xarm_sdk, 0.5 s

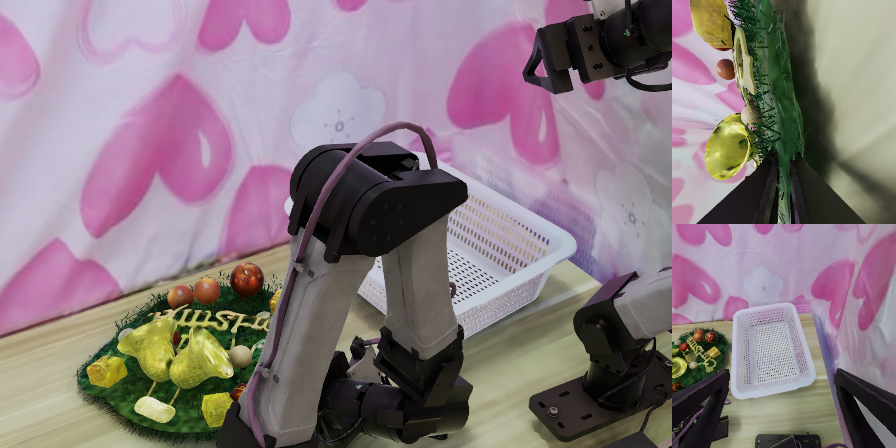R 154 -219 390, 80 0 -60, 0 -100 0, 90. L 180 113 19, 83 40 -39, -33 -20 -92, 7. Camera -502 380 752, 75 -36 -56, -44 -90 0
right.set_servo_cartesian([154.1, -219.4, 389.9, -179.6, -52.9, -0.2])
right.set_gripper_position(850)
left.set_servo_cartesian([180.3, 113.5, 19.2, -112.7, -1.9, -63.6])
left.set_gripper_position(62)

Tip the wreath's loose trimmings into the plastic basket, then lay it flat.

right.set_servo_cartesian([154.2, -219.5, 389.9, -179.6, -53.0, -0.3])
left.set_servo_cartesian([173.8, 126.4, 12.2, -114.5, 0.6, -61.9])
left.set_gripper_position(0)
